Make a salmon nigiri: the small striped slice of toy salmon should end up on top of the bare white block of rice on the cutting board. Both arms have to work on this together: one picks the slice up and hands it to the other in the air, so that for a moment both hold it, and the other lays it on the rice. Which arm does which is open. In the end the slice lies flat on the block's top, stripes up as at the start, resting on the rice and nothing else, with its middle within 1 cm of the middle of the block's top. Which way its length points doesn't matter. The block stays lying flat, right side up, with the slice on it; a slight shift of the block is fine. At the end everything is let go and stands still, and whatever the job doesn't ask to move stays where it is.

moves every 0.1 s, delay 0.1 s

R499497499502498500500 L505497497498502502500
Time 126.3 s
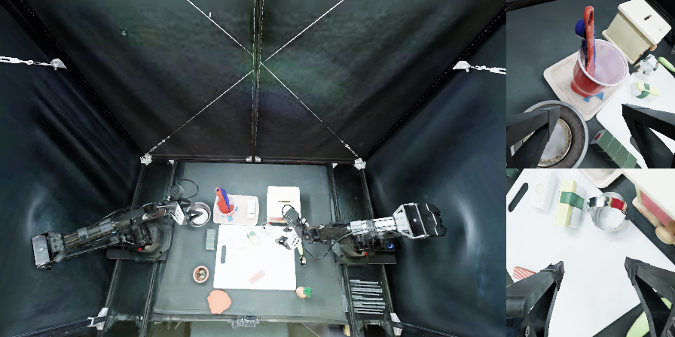C564 R532760295437577510560539570063 L445744321573563527440540570063

R498495498504496499500 L510494494497504504500
R497489495507491499500 L521489488495506507488
R494482491509487499500 L530486484495508511488
R493476486510483499500 L540488478496510515493
R493474483510482499500 L546490475498510517500
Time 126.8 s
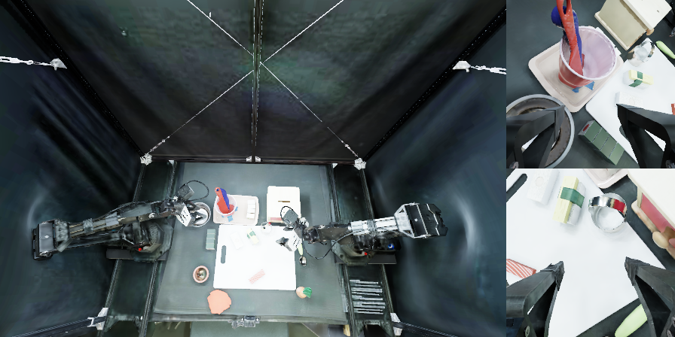C564 R532758295439579511553530579063 L452743316566573516441538571052

R494474480509481499500 L551494471502508517500
R495473479509480499500 L555497469505506516500
R496473478508480500500 L555500464508505513500
R497473477507480500500 L554502462510504510500
R498473475506479500500 L551503459512503505500
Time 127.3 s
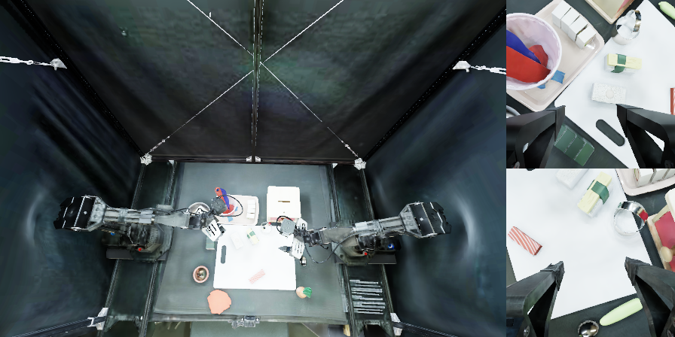C564 R533751288441581505528514595063 L473745301545589513439519577051

R499474475506479500500 L549504457513502502500
R500473474505479501500 L546505453513501498500
R501473473505479501500 L543506451512501496500
R501474475504480502500 L538507448511502493500
R501476476503482502500 L535508447510502491500
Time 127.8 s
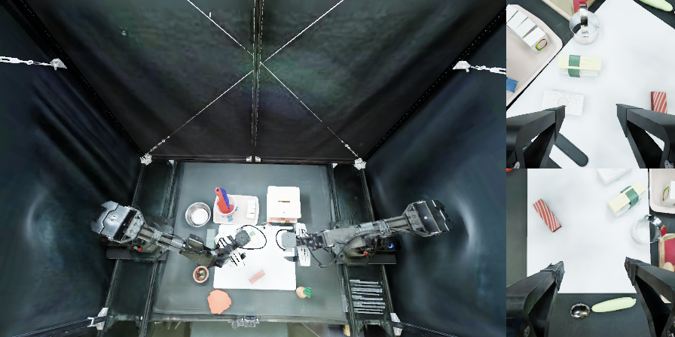C564 R534743279444582495496504600063 L492753280541587528440502580051

R500479481501487503500 L530510445509503489500
R499482484500490503500 L527512444508503488500
R499487491500494503500 L521514450506503489500
R500492496500498502500 L517514455504503489500
R499492498 L513511470502502491500
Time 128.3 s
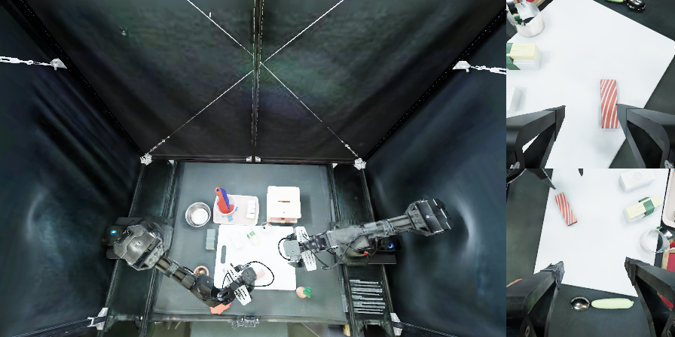C564 R536739274445583488481501598063 L502765256552577537444499583051

R499493497 L510507482501502493500
R499494497 L507501496500500496500
R499494496 L504499504500499498500
R498493496 L504493505
R499494496 L504490504
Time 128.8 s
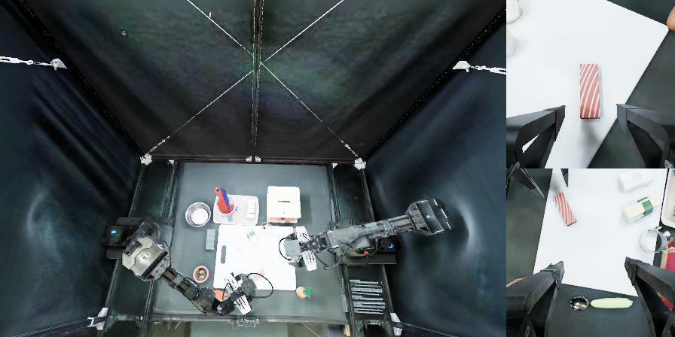C564 R536738274445582489481501598063 L503773250555574538445498584051

R498493496 L505488504499499497500
R499494496 L505488504499499497500
R499494496 L504488504
R498494496 L504488505499498498500
R498494496 L504488505499498498500
R498494496 L504489505499498498500
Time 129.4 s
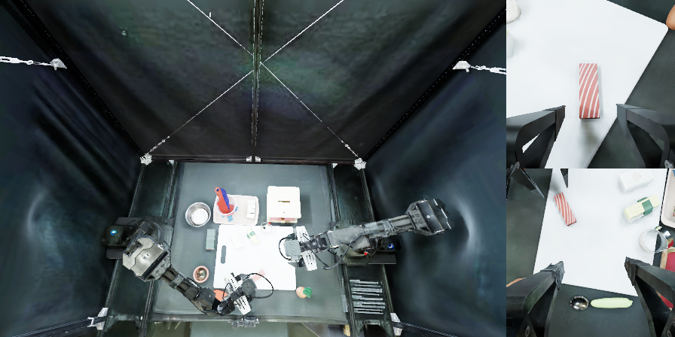C564 R536738274445582489481501598063 L503773250555574538446498584051

R499494496 L504488504499498497500
R498494496 L504487504499498497500
R498494496 L504487504499499497500
R499495496 L504487504
R498494496 L504488504
R499495496 L504488504
R498494496 L503488504
R498494496 L504495506499499497500
R499495496 L505501507499499497500
R499495496 L506505508
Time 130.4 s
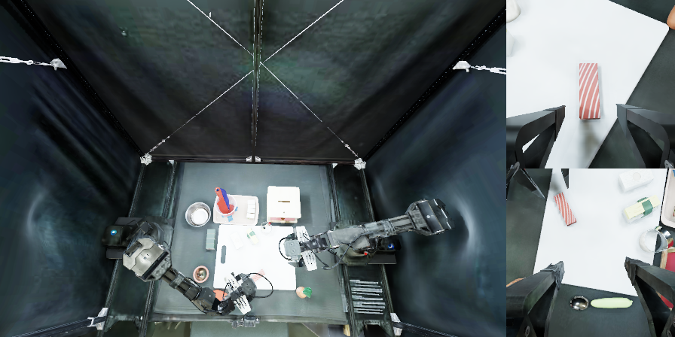C564 R536738274445582489481501598063 L503774250556574538446498584051

R498494496 L506504508
R498494496 L505501507
R499495496 L504496506500500497500
R499494496 L504495505
R499494496 L504495504
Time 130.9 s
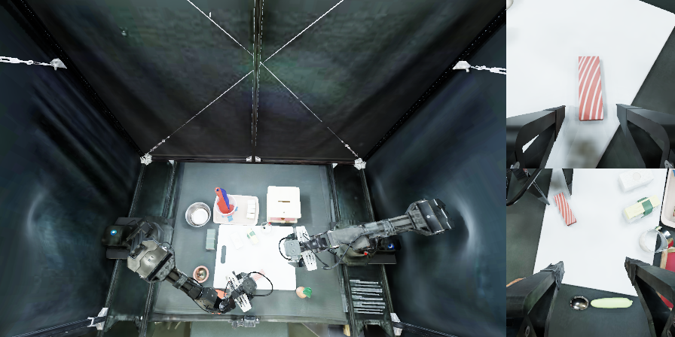C564 R536738274445582489481501598063 L504780251556574537446498584051

R498494496 L504495504
R498494496 L503494504
R499495496 L502496504499500498500
R498494496 L502498504
R498494496 L501499503
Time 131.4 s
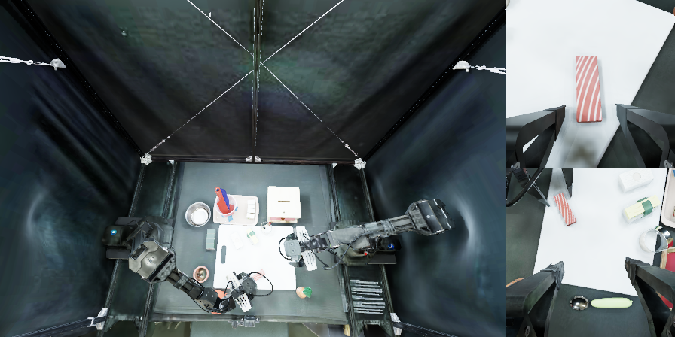C564 R536738274445582489481501598063 L505781251558572537447499585051

R499495496 L499502504
R499494496 L499501505499499500460
R498494496 L498501505499499500460
R499495496 L497500506498498501464
R498494496 L497499505498498501477
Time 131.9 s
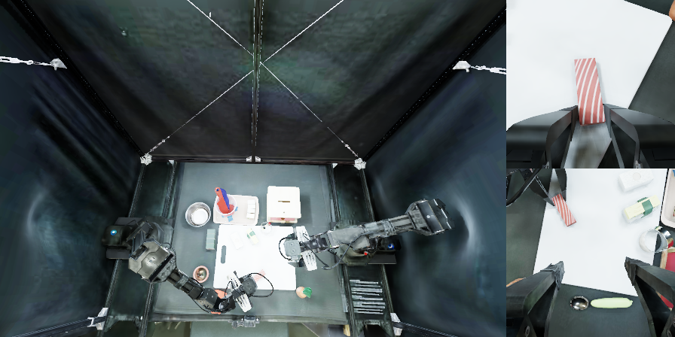C564 R536738274445582489481501598063 L506780251560571537449499586024

R499495496 L497499504498498501477
R498494496 L497499504498498501477
R498494496 L497490507498499501490
R499495496 L497481510498500502490
R490496497499499503492 L497467519498504502490
R482499498499500503492 L499453527497507502490
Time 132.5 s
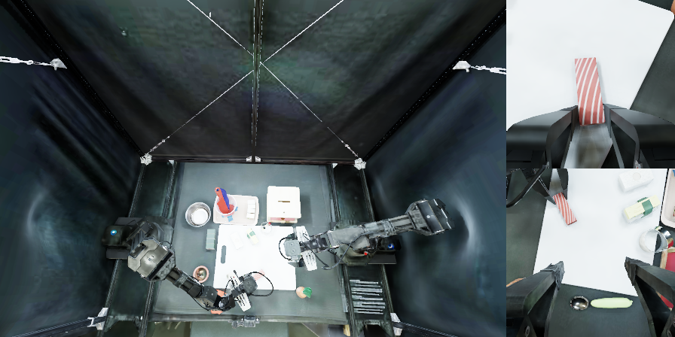C564 R536738274444582489481501598061 L504780252558574535451497587024

R466505502499502505495 L499447539497512501490
R454508505499504507500 L497446545496515500490
R444514511499506509500 L490454546496517498490
R440518513498506509500 L485460545496517496490
R445520514498506509500 L482469538497516495490
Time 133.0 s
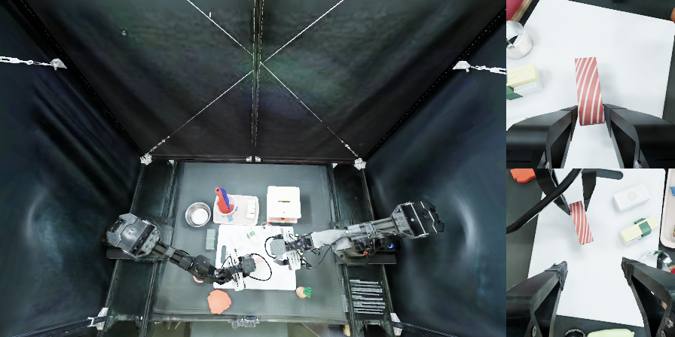C564 R520746276440579491486501599056 L500766268559578520474496596024

R451520515499505509500 L482475533498514494490
R464515511500504508500 L485482524498509495490
R474509508500502507500 L488486519498506496490
R487505502500500504500 L495484508499503495490
R495504498500500501500 L503479501498501494490
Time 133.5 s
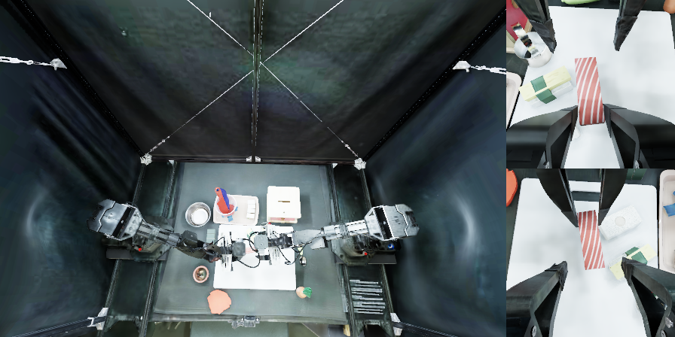C564 R505757281433574494492501600056 L493761279563577507492497600024

R498500497 L504481498498500495490
R497497498 L503484499499500496490
R497495497 L503486500499500496490
R497494497 L504486501499500496490
R498494497 L503486500499500496490
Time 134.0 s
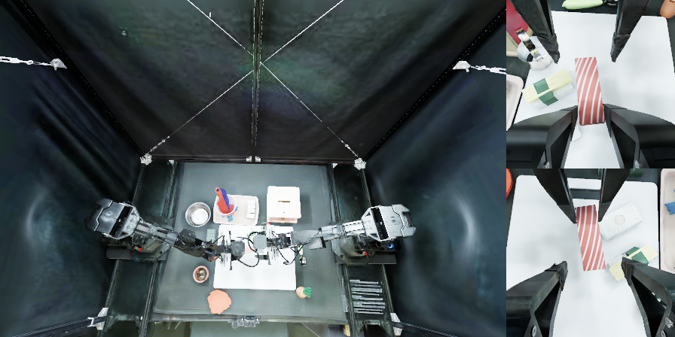C564 R505759281434575495492500600056 L493760279565576506493498600024

R498494498 L503487501499499496490
R498495497 L502487500499499497490
R497493497 L503486500499500497490
R497494497 L502487500499500497490
R498495497 L503486500499499496490
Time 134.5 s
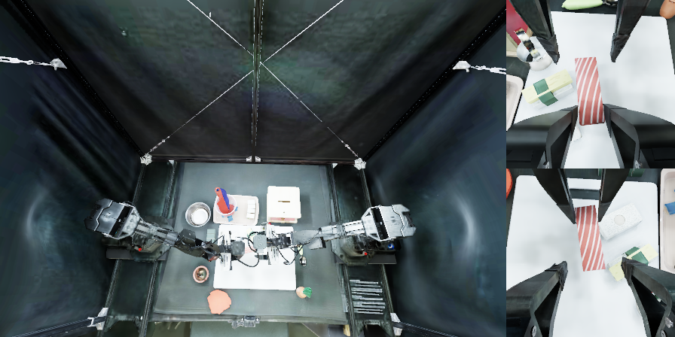C564 R505759282434575495492500600056 L493760279565576506493498600024

R498495497 L503486500499499496490
R498495497 L503487501499500497490
R497494497 L503487500499500497490
R497494497 L503487501499499497490
R498495497 L503486500499499496490
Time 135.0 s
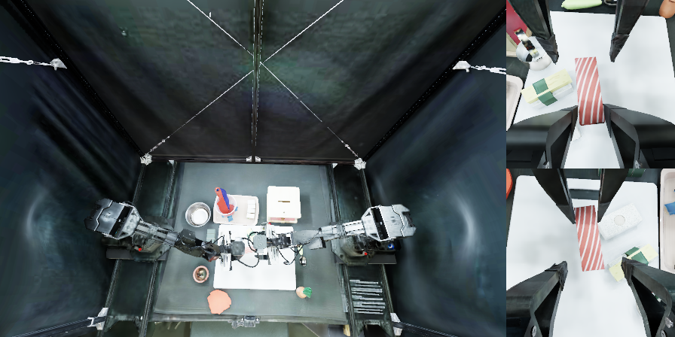C564 R505759281434575495492500600056 L493760279565576506493498600024

R498495497 L503486500499499496490
R498495497 L503487501499500496490
R497494498 L503487501499500497490
R498495497 L503487501499499497490
R498495497 L502487501499499497490
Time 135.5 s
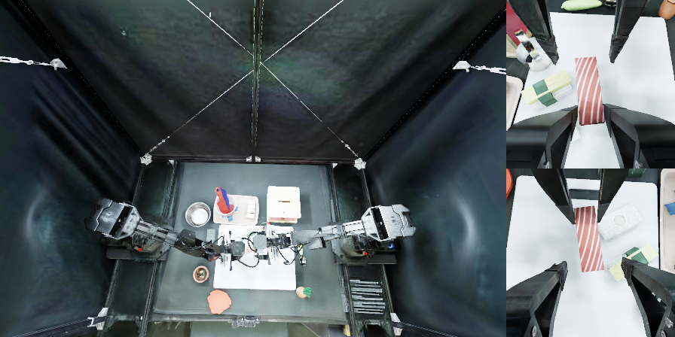C564 R505759281434575495492500600056 L493760279565576506493498600024

R498495498 L503487500499499497490
R498495498 L503487501499499496490
R498494498 L503486501499499496490
R498495498 L503486500499500496490
R498495497 L502487500499500497490
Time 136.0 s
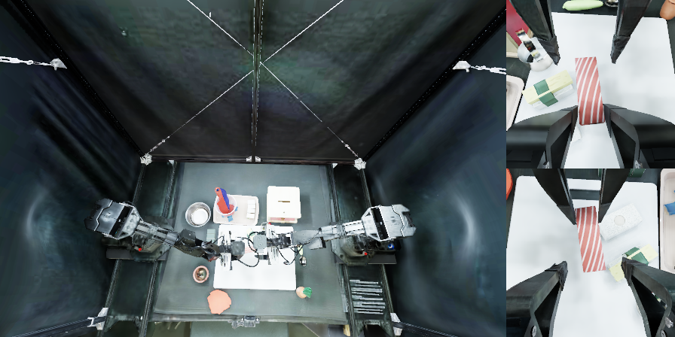C564 R505759281434575495493501600056 L493759280565576506493498600024

R498495497 L502487500499500497490
R498495497 L502487500499500497490
R498495498 L503487501499499497490
R498494497 L503487501499499497490
R498495498 L503487501499499496490
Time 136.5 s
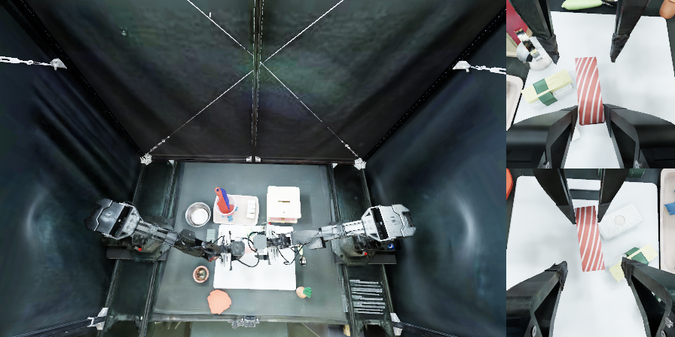C564 R505759281434575495492501600056 L493760279565576506493498600024

R498495498 L503486500499500496490
R498495498 L503487500499500497490
R498495498 L502487500499500497490
R498495498 L503487501499499497490
R498495498 L503487501499499496490
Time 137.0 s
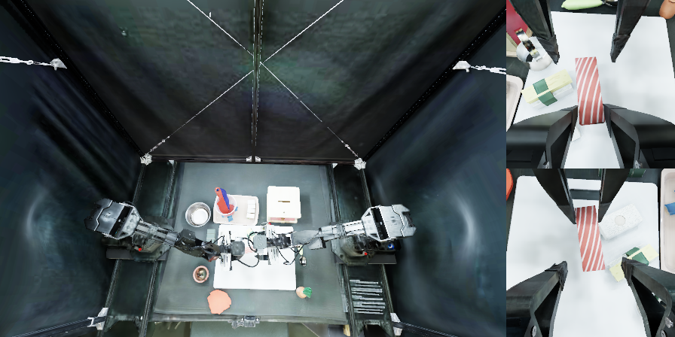C564 R505759281434575494492501600056 L493760279565576506493498600024

R499496498 L503486501499499496490
R499496499 L503486500499500496490
R499497500 L502487500499500497490
R499498500 L502487500499500497490
L502487501499499497490
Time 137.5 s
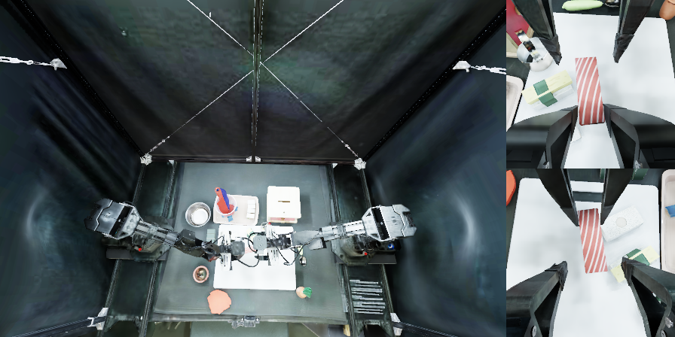C564 R505758281433574494492501600056 L493759279565576506493498600024

L503487501499500497490
R499498500 L503487501499499497490
L503486500499499496490
L503486500499500496490
L503487501499500496490
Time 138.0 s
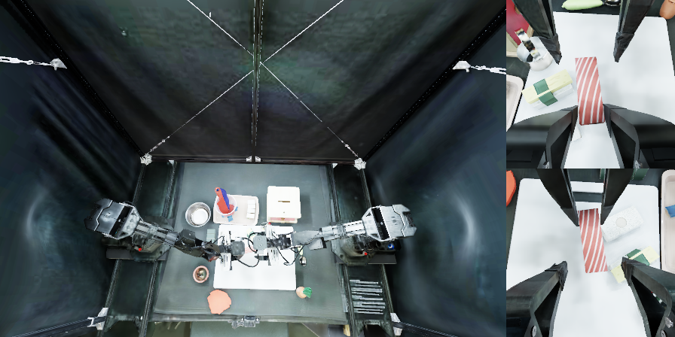C564 R505758281433574494492501600056 L493760279565576506493498600024

L503487501499499497490
L502487500499500497490
L502487501499499497490
L503487500499500497490
L503487500499500496490
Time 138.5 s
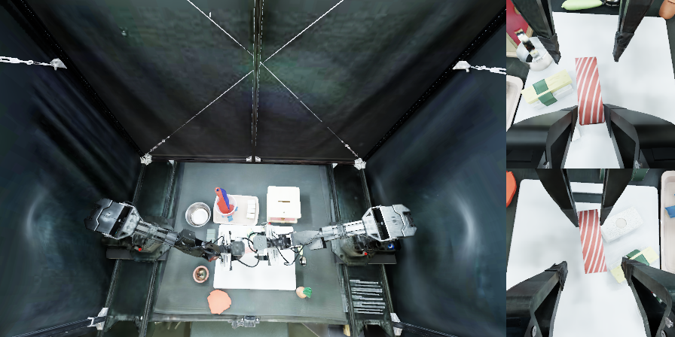C564 R505758281433574494492501600056 L493760279565576506493498600024

L503486500499499496490
L503486500499499496490
L502487501499499497490
L502487501499500497490
L502487501499500497490
